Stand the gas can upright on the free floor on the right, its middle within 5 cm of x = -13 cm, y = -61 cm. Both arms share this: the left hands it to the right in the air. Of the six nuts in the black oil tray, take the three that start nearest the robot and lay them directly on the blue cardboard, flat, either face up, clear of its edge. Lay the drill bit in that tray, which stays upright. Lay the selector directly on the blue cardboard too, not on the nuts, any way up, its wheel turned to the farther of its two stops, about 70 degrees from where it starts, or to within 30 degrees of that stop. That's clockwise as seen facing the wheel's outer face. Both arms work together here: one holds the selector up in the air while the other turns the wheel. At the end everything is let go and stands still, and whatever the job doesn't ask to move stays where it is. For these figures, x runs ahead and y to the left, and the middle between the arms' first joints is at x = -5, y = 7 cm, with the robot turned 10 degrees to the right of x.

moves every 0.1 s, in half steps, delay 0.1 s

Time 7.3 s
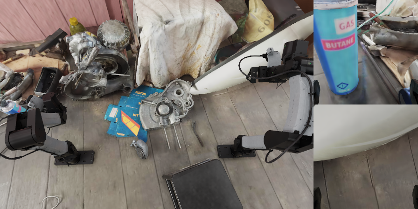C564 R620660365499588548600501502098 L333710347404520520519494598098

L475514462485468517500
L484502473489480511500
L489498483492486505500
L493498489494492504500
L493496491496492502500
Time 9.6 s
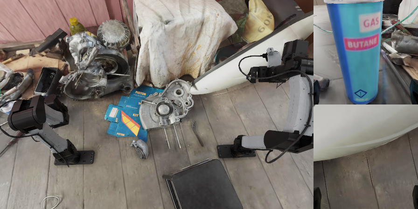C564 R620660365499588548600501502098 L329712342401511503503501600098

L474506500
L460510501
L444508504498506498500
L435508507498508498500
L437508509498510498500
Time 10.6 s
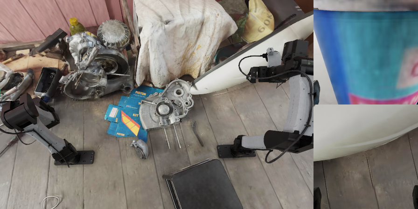C564 R620660365499588548600501502098 L311714339401510500500501600078

L499504512500508498460
L500504506500504500460
L500504506500504500460
L500504506500504498460
L502492506
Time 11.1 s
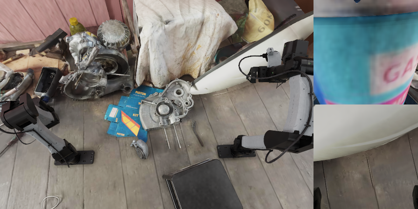C564 R620660365499588548600501502098 L311714340401510501501501600066

L504478506
L508440503
L512404501504504502490
L530368506511512507490
L545344516519520512490
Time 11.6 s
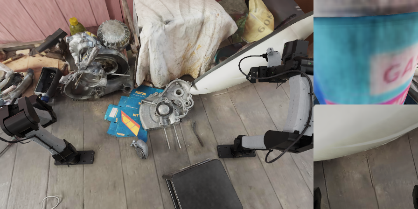C564 R620660365499588548600501502098 L312707338401516500502510600066

L580352526519538510490
L609372537517556507490
L647398544516576505490
L669418547514588503490
L683428550512596503490
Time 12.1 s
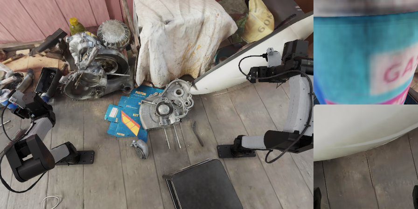C564 R620660365499588548600501502098 L331686341406515530531505595066

L686430553512600503490
R488498497502494500500 L689438547512602501490
R474494494502490500500 L691444543512604499490
R439488485506474502494 L692444535514604499490
R406480477512460505494 L694438527516606497490
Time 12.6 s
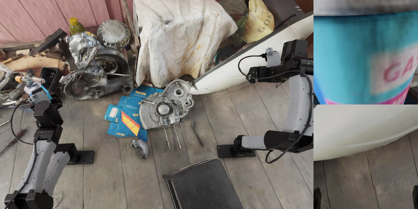C564 R618660365497588548600501504097 L367679349444517581583505556066

R374470464515446507490 L693440515516608495490
R355466459519438510492 L694442507515610493490
R345466458519432510490 L699448498515614493490
R345468458517432509493 L703448492515618493490
R351472452513434509491 L708452480513618493490
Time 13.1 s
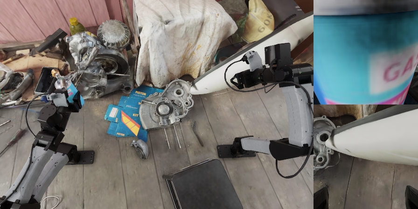C564 R588654359472582551589501546079 L405677354513517598599501487066

R360470449513434511494 L711460468511620493490
R370468444513434511492 L711464448508618495490
R378468438513432513495 L704462432508614495490
R387470429509430513494 L698466411506610494490
R394472421507428513500 L691466399504606494490
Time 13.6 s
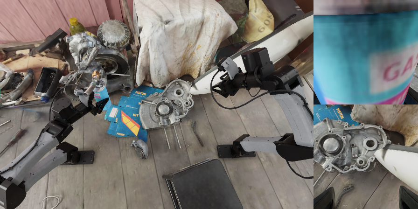C564 R564651350450577539563501577068 L439682351568522570572497431066

R400472416507424513495 L685468388502602494490
R403472412507424513500 L680468384503600492490
R405472408505422512495 L676472379501596492490
R405472406505422512500 L672476379499596492490
R415474409503426512500 L666476381497594492490
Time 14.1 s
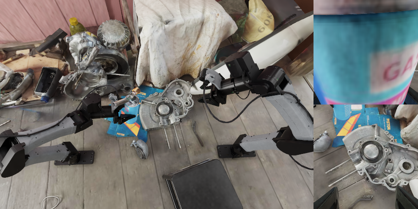C564 R542649333433574510517502599059 L480689331595530510513490401066

R423476412503430512500 L660472382497592490490
R436478425503440512500 L635466392497584488490
R445478434501448512500 L612464400497576488490
R462480449501460510495 L574458422497558486490
R473482460501470510495 L551452438499546482490
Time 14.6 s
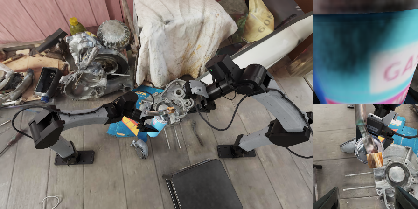C564 R529647321432572486482502598057 L508695316588533466470482406066

R486484471501480508500 L524448454499532482490
R492484477500486506500 L513448465501524484490
R493484483500490506500 L504450468501520486490
R493486485500490506500 L504452470501518486490
R495488486500492506500 L504452472501518486490
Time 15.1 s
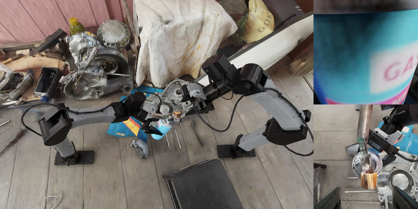C564 R527647319432571483477501597055 L510694314586532460464482408066

R495488486500492506500 L504454472499516486490
R495488486500492506500 L506454472499516486490
R495488486498492506500 L506454472499516486490
R495490486498492504500 L504454472499516486490
R495490486500492504500 L504454472499516486490
R495490488500494504500 L504454472499516486490
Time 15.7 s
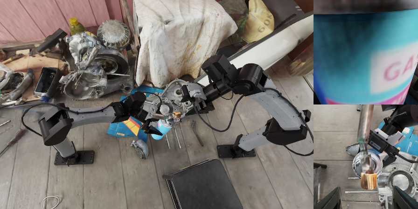C564 R527647319432571483476501597055 L510694314586532460463482409066

R495488488500494506500 L504454472499516486490
R495488488500494506500 L504454472499516486490
R495488488500494504500 L504458476499514488490
R495488488500494504500 L501466482499510490490
R495488488500494506500 L499478490500506494490
R495490488500494504500 L498484494
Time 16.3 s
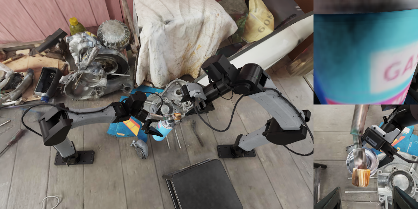C564 R527646319432571483476501597055 L511690311585527454457484411066

R495490488500494504500 L498484496
R495490488500494504500 L498484496
R495490488500494504500 L498486496
R495490488500494504500 L498486496
R495490488500494504500 L498486496
R497492490500494504500 L498486496
R499494492 L498486496
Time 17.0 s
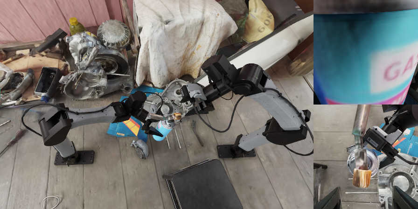C564 R527646318431570482475500597055 L511690311585527454457484411066

R498496494 L498486496
R498496496 L498488498
R498496496 L498488498
R498498498 L498490498
R500498498 L498490498
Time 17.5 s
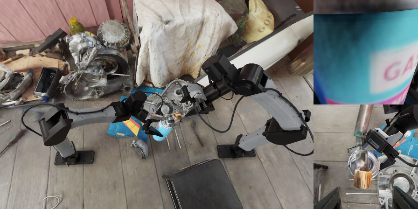C564 R527645318431570481474500596055 L511689311584527453456484412066

L498490500
L498490500
L498490500
L498490500
L498492500
L498492500
L498492500
L498492500
R498510502498504498500 L498492500
R494520502498506496500 L498490500
R482536497498508498500 L498492500
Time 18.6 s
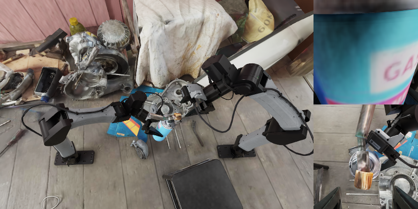C564 R526645317431569481473500596055 L511689311584527453456484412066

R475552492496508496500 L498492500
R471562486496510494500 L498494500
R469562484498512496500 L498494500
R471560484498512496500 L500494500
R475558488498514494500 L500496500
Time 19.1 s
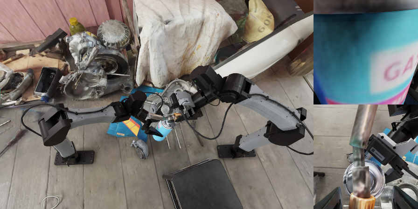C564 R516656314430568480473501596055 L511689311584527453456484412066

R484544495498514494500 L500496500
R492534499498512494500 L500496500
R500522504498510494460 L500496500
R504518504500508496460 L500496500
R504516502500508496467 L498496500
